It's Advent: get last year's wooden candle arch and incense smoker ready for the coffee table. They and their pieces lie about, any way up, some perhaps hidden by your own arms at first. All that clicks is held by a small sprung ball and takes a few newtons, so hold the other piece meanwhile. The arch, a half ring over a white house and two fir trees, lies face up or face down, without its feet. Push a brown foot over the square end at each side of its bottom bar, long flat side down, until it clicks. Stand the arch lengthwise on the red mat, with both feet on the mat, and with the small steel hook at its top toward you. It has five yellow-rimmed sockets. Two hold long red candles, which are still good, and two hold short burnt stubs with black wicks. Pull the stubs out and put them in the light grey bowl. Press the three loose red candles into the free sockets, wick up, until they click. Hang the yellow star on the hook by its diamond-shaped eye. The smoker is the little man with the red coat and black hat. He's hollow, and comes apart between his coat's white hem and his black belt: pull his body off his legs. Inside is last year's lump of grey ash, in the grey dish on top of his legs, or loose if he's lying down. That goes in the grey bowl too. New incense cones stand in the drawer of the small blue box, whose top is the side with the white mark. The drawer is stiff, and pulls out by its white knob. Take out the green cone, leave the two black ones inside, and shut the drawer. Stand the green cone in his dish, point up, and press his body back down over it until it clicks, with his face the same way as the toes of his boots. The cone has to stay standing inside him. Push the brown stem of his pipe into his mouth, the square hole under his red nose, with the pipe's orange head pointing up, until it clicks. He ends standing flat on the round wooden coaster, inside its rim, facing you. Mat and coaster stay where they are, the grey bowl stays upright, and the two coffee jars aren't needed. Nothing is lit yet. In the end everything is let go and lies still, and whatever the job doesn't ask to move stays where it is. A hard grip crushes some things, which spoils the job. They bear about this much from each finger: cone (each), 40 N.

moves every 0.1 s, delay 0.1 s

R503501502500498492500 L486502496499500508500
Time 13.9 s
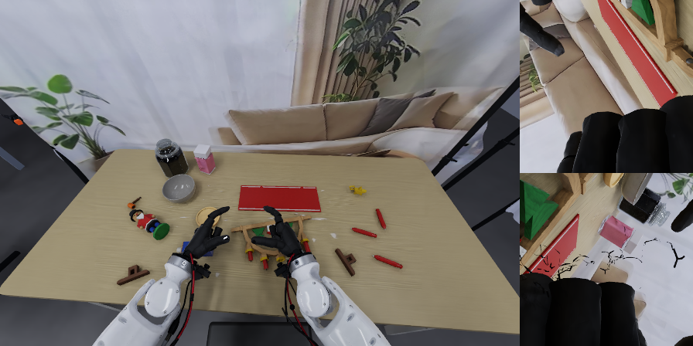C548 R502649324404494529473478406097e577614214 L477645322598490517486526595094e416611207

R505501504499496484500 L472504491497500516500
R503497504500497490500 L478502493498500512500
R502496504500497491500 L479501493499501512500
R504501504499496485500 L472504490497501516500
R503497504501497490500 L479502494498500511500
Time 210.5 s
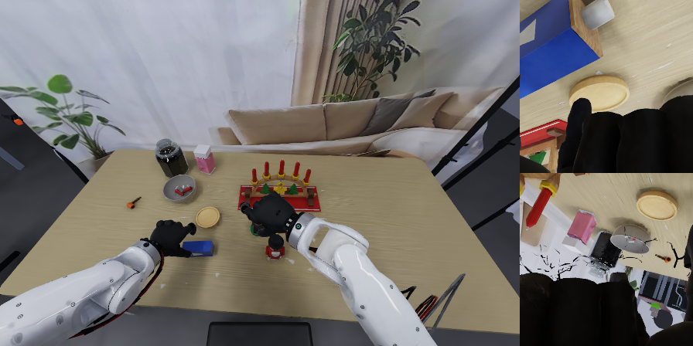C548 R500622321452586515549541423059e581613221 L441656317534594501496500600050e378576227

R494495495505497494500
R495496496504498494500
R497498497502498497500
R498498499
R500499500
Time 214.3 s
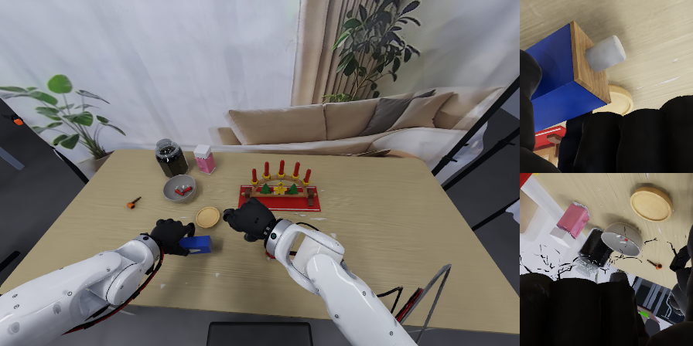C548 R489625319458589518555541427059e577615224 L442656316539592492493512599034e378576228

R473515500 L504497501492498495490
R466519498 L503497503491497495490
R478513499 L502497503495498497490
R481514500 L502497503495498497490
R480517502 L503498502492497495490
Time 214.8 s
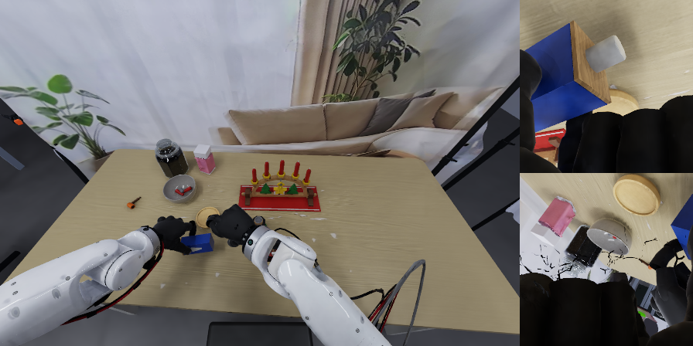C548 R478632319457589518555541427059e569617226 L443655316546587482491525596034e378576229

R478518500 L503497504492498495490
R484513500 L501498504495498497490
R492507500 L503497503492497495490
R498502501 L505497501486496493490
L505495504486496492490
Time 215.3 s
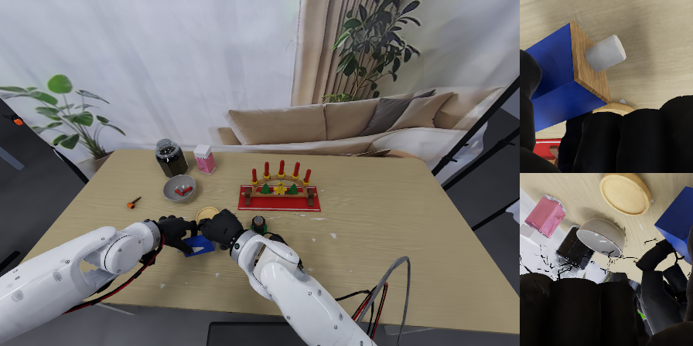C548 R471638319457589518555541427059e565618228 L446654315556576467489546588034e380579232

L505495505486495492490
L504496504485495492490
L504496504486495492490
L504496504486496492490
L505496503485496492490
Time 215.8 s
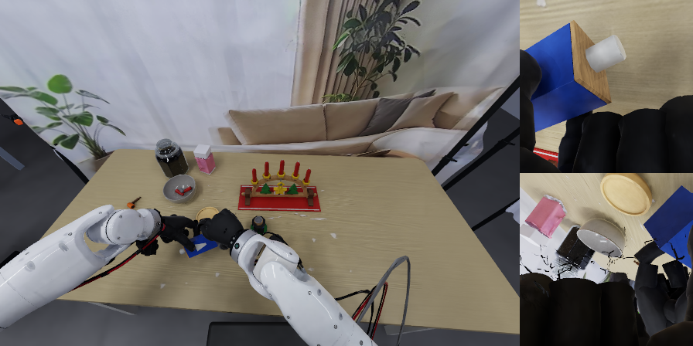C548 R471637320457589518555541427059e565618228 L448653315568558455491567573034e383584237

L505496504486495492490
L505497503485495492490
L505497502485495492490
L505497503485495492490
L503499503491497496490
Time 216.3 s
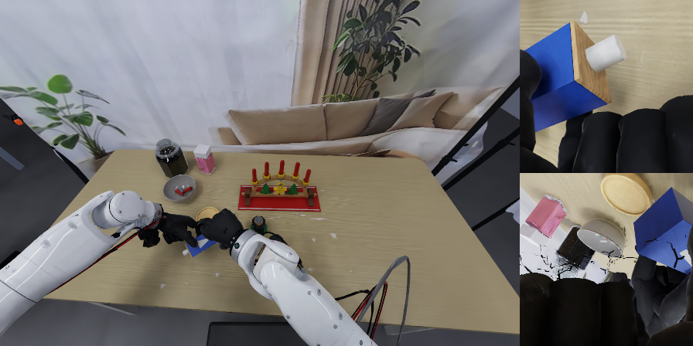C548 R471637320457589518555541427059e565618228 L451650315579531447498587549034e387588243

L501500503
hold
hold
hold
R496508501
R493514503
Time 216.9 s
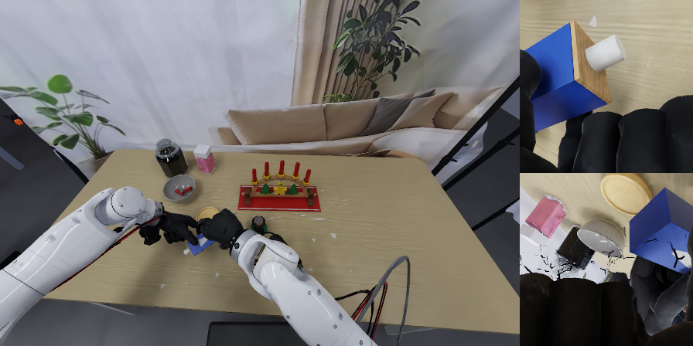C548 R470638320457589518555541427059e565618228 L451650316580529448499588547034e388589245

R493515502
R496509502
R496507501
R496507502
R496507501
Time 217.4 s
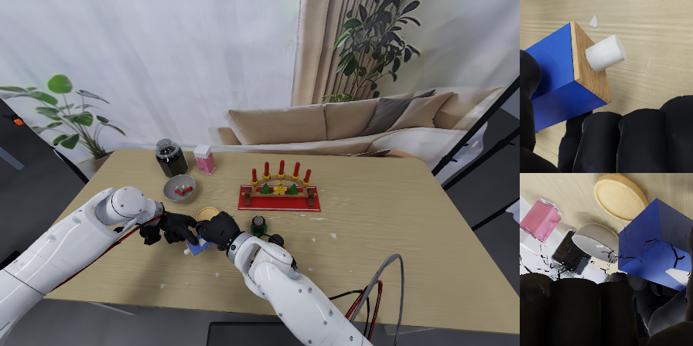C548 R468643321458589518555541427059e563618229 L451650316580529448499588547034e388589245

R496507501
R497505501
R497506501
R497506502
R498504500499500501472
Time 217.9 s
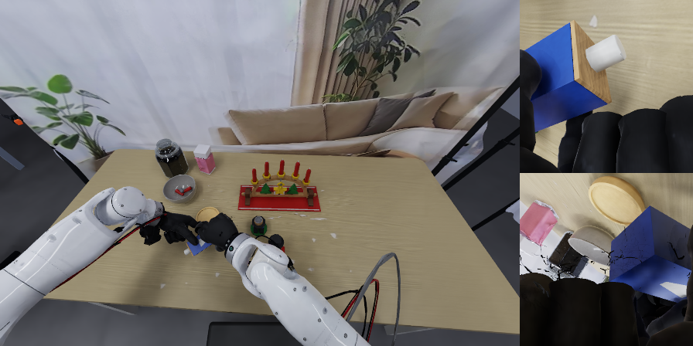C548 R466647322458589518555541427059e561619230 L451650316580529448499588547034e388589245

R499501500499500501472
R500499500500500500491
R500500500500500500495
R500500500500500500495
R500499500500500500495
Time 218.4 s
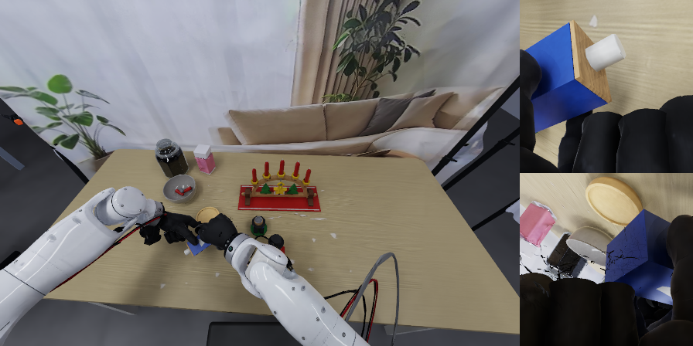C548 R466647322457589517555541427044e561619230 L451650316580529448499588547034e388589245

R500499500500500500505
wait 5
R500500500500500500490 L500500500500500500525
L500500500500500500525
L500500500500500500517
hold
hold
hold
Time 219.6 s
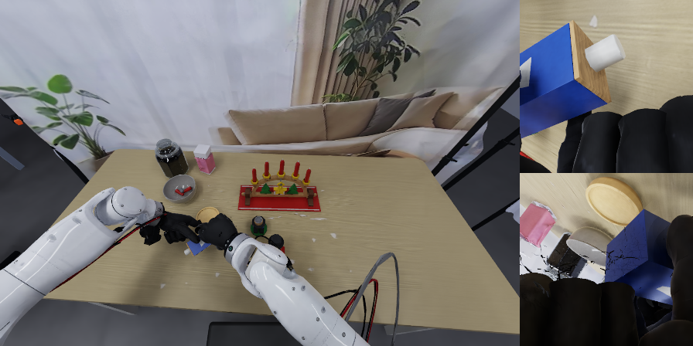C548 R466647322457589518555541427044e561619230 L451650316580529448499588547049e388589246

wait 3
L491497506
L484494511
L482494513
L489496508
L491496506
L491496506
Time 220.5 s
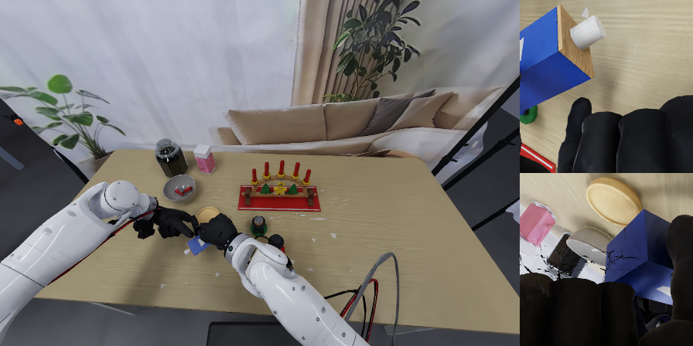C548 R466647322457589518555541427044e561619230 L446649319580529447499589546049e388588247

L490496507
L492496505
L492497505
L492497505
L493497505
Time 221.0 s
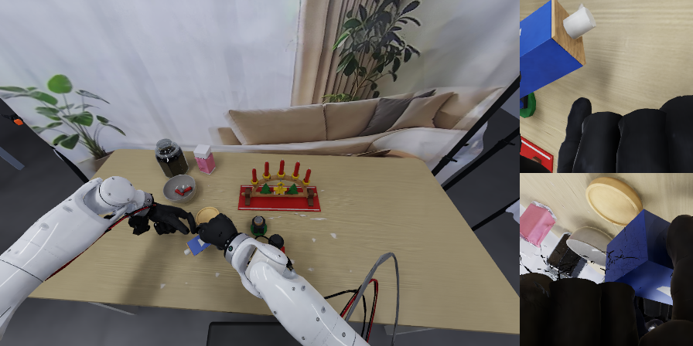C548 R466647322457589518555541427044e561619230 L442647322580529447499589546049e388588249

L494497504
L496498503
L498499502
hold
hold
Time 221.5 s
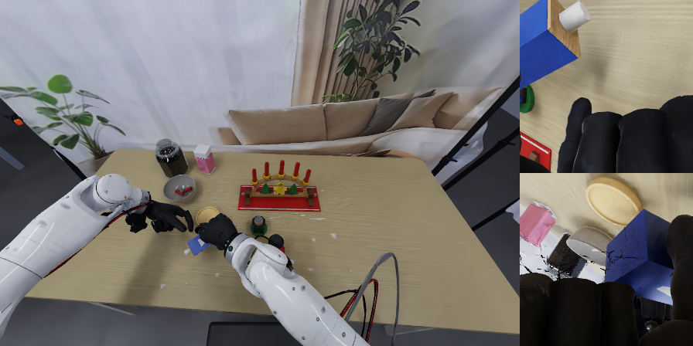C548 R466647322457589518555541427044e560619230 L440647323580529448498589546049e388587248

hold
R504508498493503501490 L500504495507498502500
R508516496486506501490 L499508491515496503500
R510520496484507501490 L499511484516496504500
R510520497484507502490 L500512483516496504500
R511521497484507502490 L500512483516496504500
R511521497484508501490 L499512482515496504500
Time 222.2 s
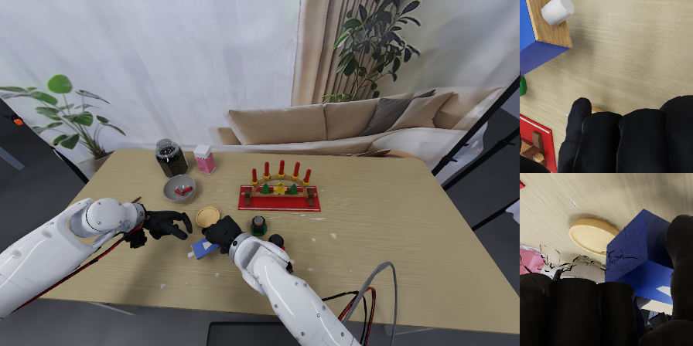C548 R469655320456590500546522414044e557619228 L440650320581546465489572568049e382583235

R511522496484507501490 L500512482515496504500
R510522496484507501490 L500512482516496504500
R508527498490505500490 L501512482516496504492
R504531499495503501490 L501512482515496504492
R503521499 L501512482515495504486
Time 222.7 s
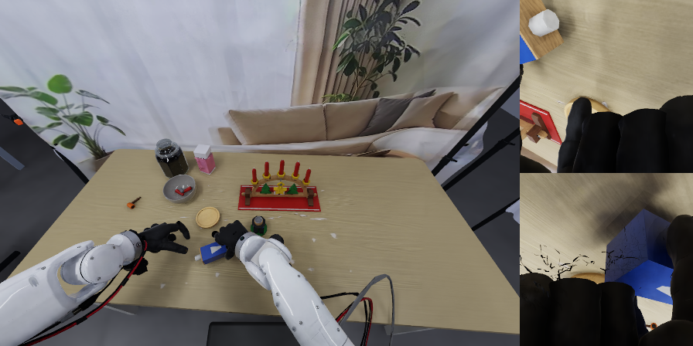C548 R474667318453587484536502407044e552619227 L439655314579560489478546586047e378577222

R502507501 L500513483515495504489
R501502501 L501513483515496503500
R501502501 L501513483515496503500
R501502501 L500514483515495503500
R501502500 L500514485513495503500
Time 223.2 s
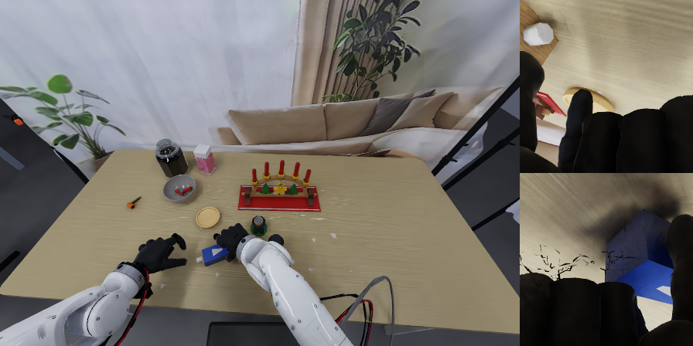C548 R474670318453586483535501406044e552619227 L439660307574565518467512594033e381579212

R502502500 L500511489508497502500
L502508494504498501500
L504506498503499501500
L506506499
L506505501502499501500
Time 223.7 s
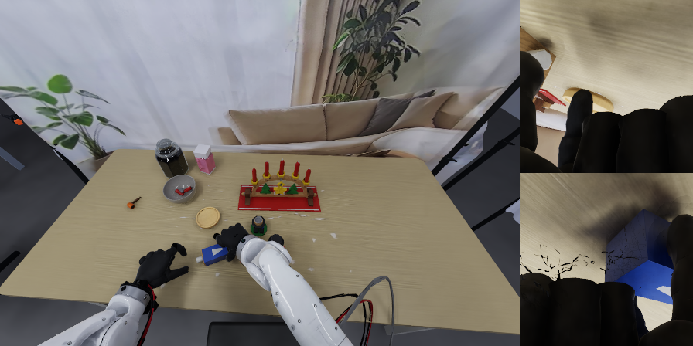C548 R474670318452586483535501406044e552619227 L440664305572564526464503593033e385585208

L506505501503498501500
L505504500
L502503500
hold
hold
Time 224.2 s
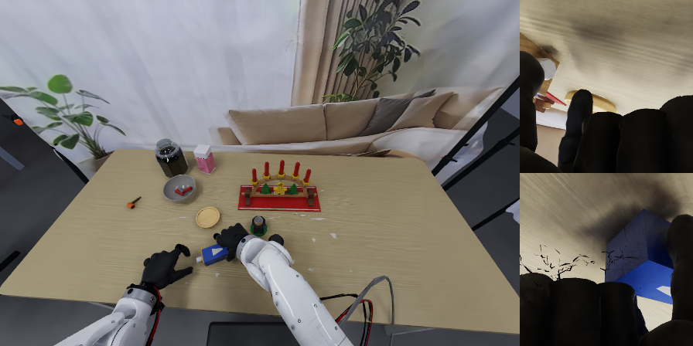C548 R474670318452586483535501406044e552619227 L442666305571564529462501593033e388588207

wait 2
L508504503
L517508507501501501500
L519509508
L516508508
L510505506
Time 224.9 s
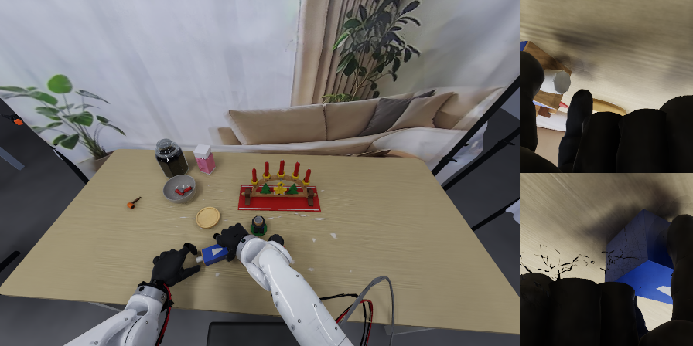C548 R474670318452586483535501406044e552619227 L448669307571565529463499593033e391593208

L507503504
L503503502499500501468
L503502500499501500468
L501501500500500500492
R499501498 L501501500500500500492
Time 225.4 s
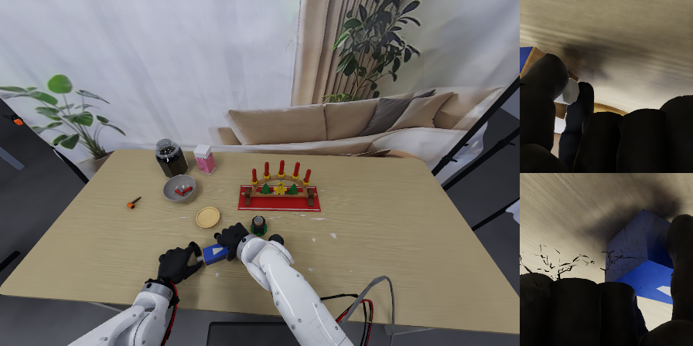C548 R474670318452586483534501406044e552619227 L450670309570565529463499593013e393595209

R499501498 L501501499500500500492
R499501498
R499501498 L497501498
R499501498 L493500496
R499501498 L485501493
R500501498 L479501491
R500501498 L477501490
L477501490
L479501491
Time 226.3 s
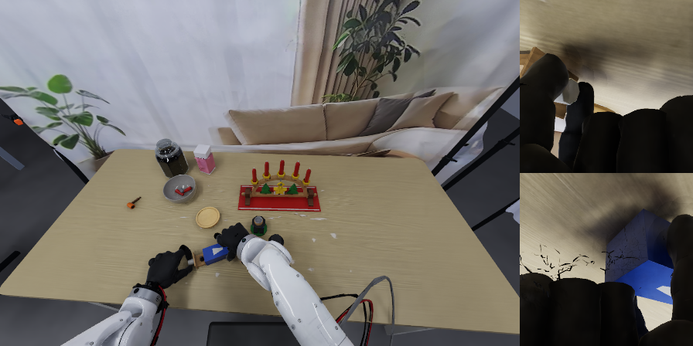C548 R474670318452586483535501406044e552619227 L441670305571565529463499593013e390591208

L482501492
L485501493
L491501496
L492501496
L492501496
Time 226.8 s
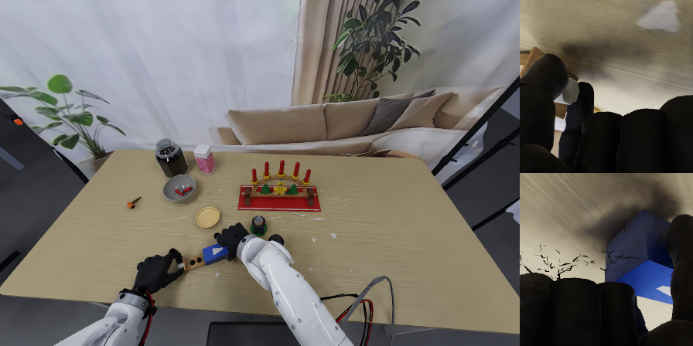C548 R474670318452586483535501406044e552619227 L436670303571565529463499593013e387587207

L491501496
L492501496
L491501496
L491501496
L494501497
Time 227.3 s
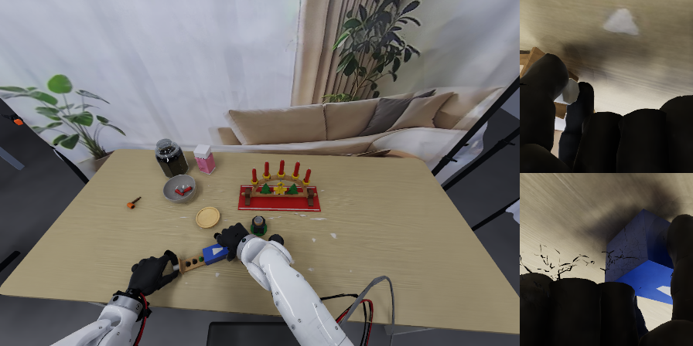C548 R474670318452586483535501406044e552619227 L432670302571565529463499593013e386585207

L497501498
L498501499
L498501499
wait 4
L500500500500500500519
L500500500500500500519
L500500500500500500511
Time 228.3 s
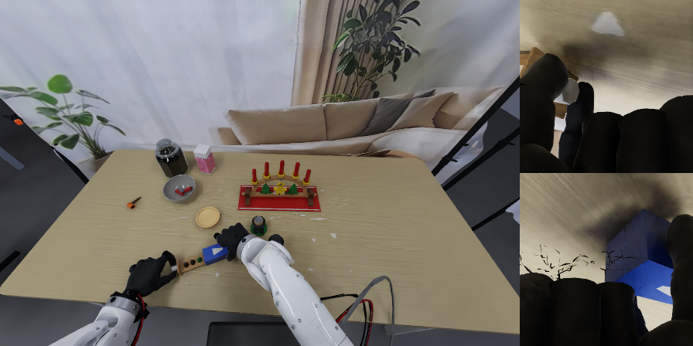C548 R474670318452586483535501406044e552619227 L431670301570565529463499593018e385584207

L502499501
L495488498
L488477495
L494474499500499502500
L506477502499498504500
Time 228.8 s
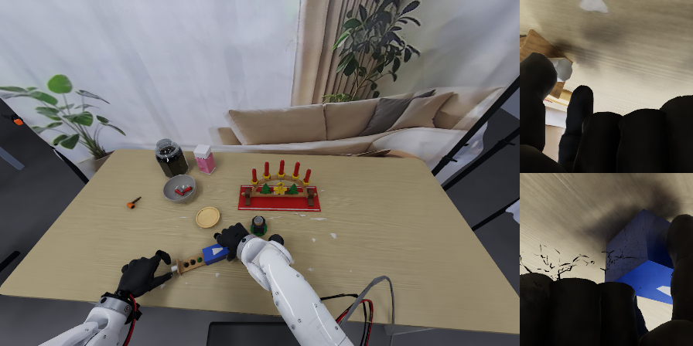C548 R474670318452586483535501406044e552619227 L427664300569566529462499592023e383580207

L523482507498498506500
L532487511497497507500
L534488513498497505500
L531489513498497504500
L528490512498497505500
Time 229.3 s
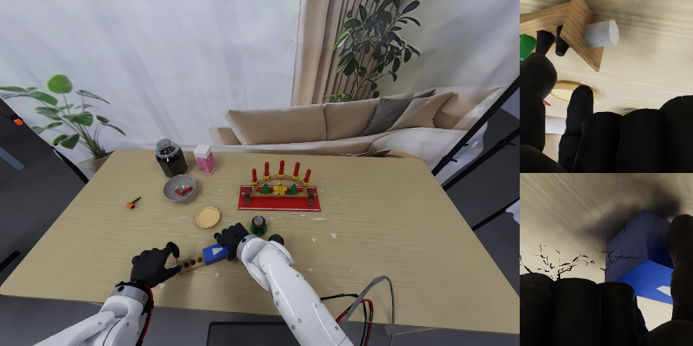C548 R474670318452586483535501406044e552619227 L439659304558576528457499590023e383581209

L525490511499498504500
L521492509500498502500
L516494507500498502500
L513498505
L510501504500500501500
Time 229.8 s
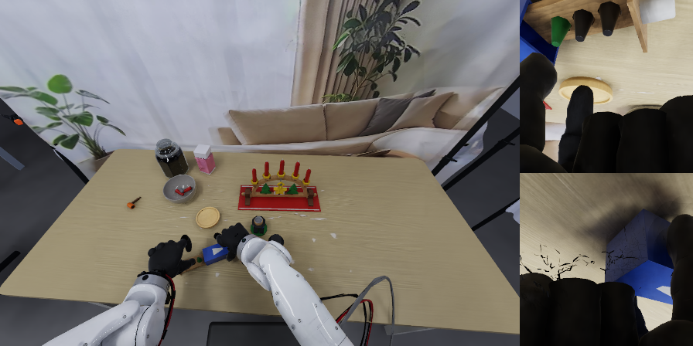C548 R474670318452586483535501406044e552619227 L448656308552580529453498588023e387589211

L507504503e510512496
L507504503500499501500e512512495
L506505503
L506505503499499501500
L504502503
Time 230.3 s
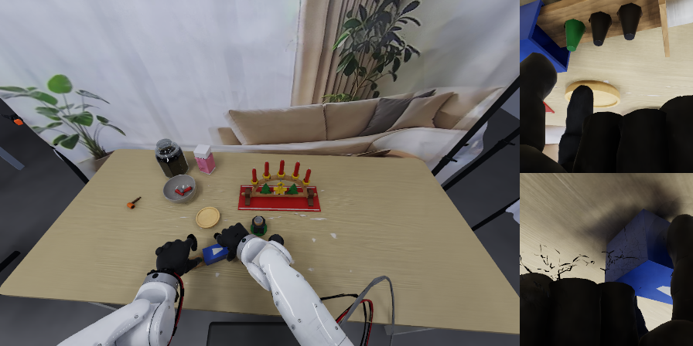C548 R474670318452586483535501406044e552619227 L450659309550582529452498588023e391593211

L503499502e506505496
Le505504494
hold
hold
hold
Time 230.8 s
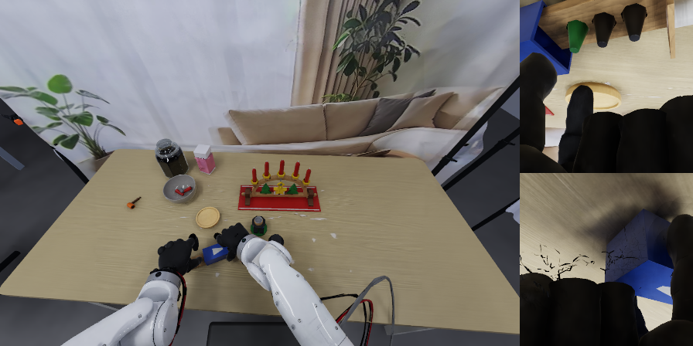C548 R474670318452586483535501406044e552619227 L451659309550582529452498588023e393595210

hold
L501510500501501499500
L500521500
L498524499501500500500
L499521499
L499514500501500499500
L499509500e508505494
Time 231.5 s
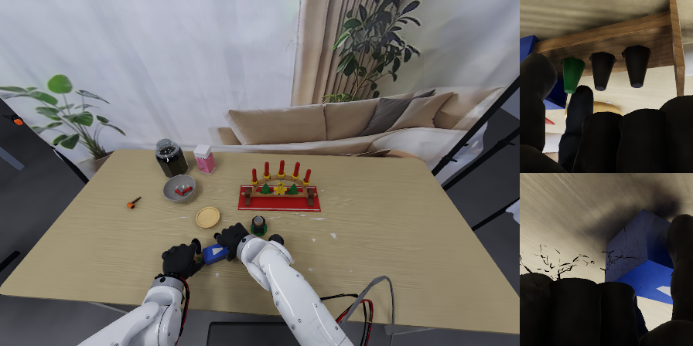C548 R474670318452586483535501406044e552619227 L451668309551580530453497588023e397598209

L499505501500500500475e507504494
L499503500500500500475
L497503500500499501491
L497504498
L497504498
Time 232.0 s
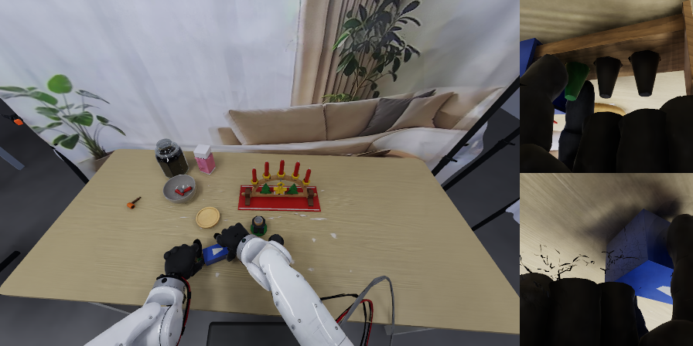C548 R474670318452586483535501406044e552619227 L452668310552580531454496589010e398599207

L497504498
L497493498
L496483498
L497475499
L499473500
L500483500
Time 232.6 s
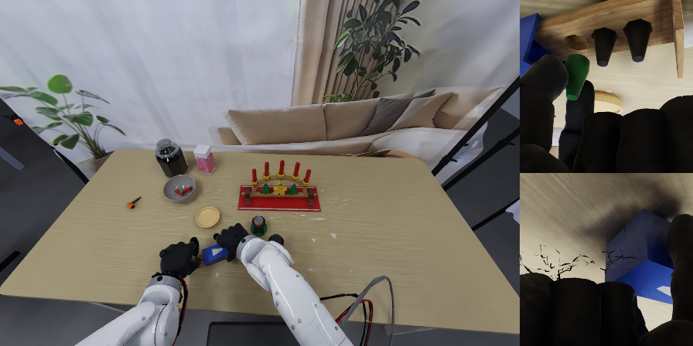C548 R474670318452586483535501406044e552619227 L451661309551580530453496588010e396597207

L500494500e501499495
Le503501495
hold
hold
hold
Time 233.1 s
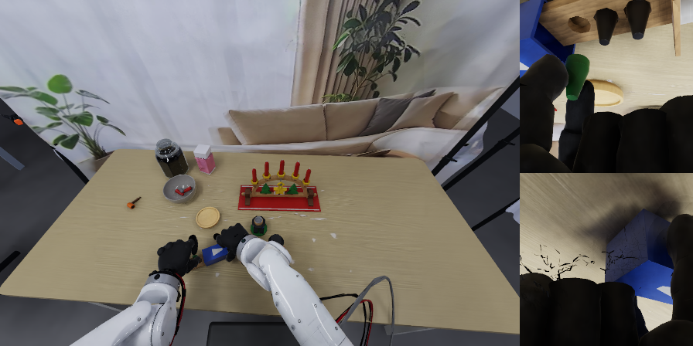C548 R474670318452586483535501406044e552619227 L451659309551580530453496588010e395596207

R501499498 L508487504499504500496
R501497495 L515475509499508500496
R500495493 L518468513501509500496
R498495491 L519469512501510500496
R497496488 L521469512501510500496
R497496488 L519471512501509500496e497500513
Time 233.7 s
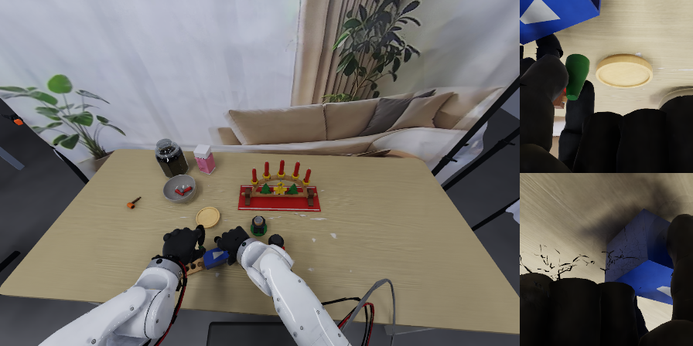C548 R475670314454587482535499406044e553619224 L459648313555581522466498594010e390593213

R497496487 L522475513501511500496e500504515
R497496486 L524477516501512500496
R497496489 L519482514501509501496
R497499492 L522489515501511501496
R497501494 L529495517500515500496
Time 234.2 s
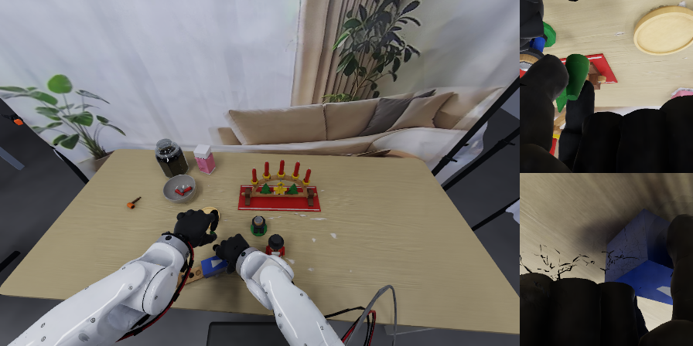C548 R475670308453587483535500406044e555619219 L471637320557581509487498599010e391595223

R497501495 L521498516500510500496
R497501496 L520499516500510500496
R498501497 L527500517499514500496
R498501497 L521499515500510501496
R498501497 L521502516500510501496
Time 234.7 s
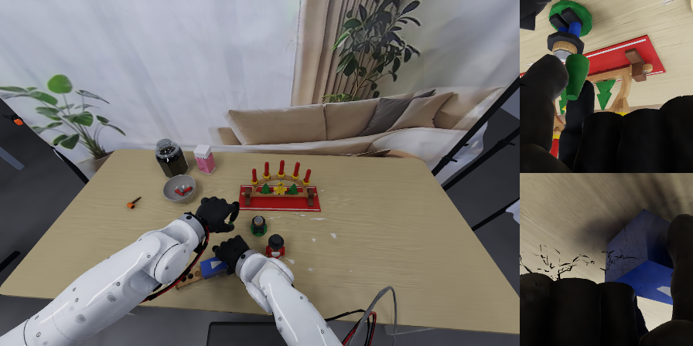C548 R474670307453587483534501406044e555618218 L483637327558581496508499600010e396600235

R498501497 L528507517499514500496
R498501497 L522505516500511500496
R498501497 L519509515500509501496
R499501497 L520513513499510501496
R499501497 L519512513499510500496
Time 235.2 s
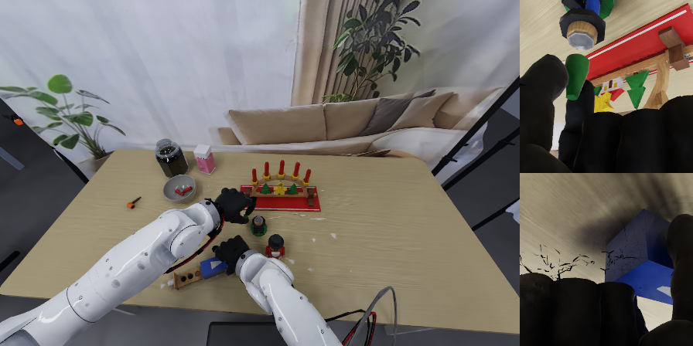C548 R474670307453587484534501406044e555618218 L495641333555582483529501596010e403603246

R498501498 L514508511500507500496
R498501498 L509508508500504500496
R499501498 L507510505500503500496
R499501498 L505510504500503501496
R498501498 L505508503
